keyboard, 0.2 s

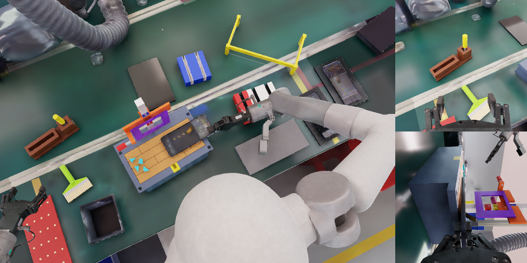R 45 950 295, -94 8 -34, -8 -100 -3, 8. L -455 822 80, -4 58 81, 100 0 5, 70. Camera 1037, 0 96 29, 100 0 0

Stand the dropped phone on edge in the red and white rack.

R> d9 r27 s1 k2 e2 j1 x8
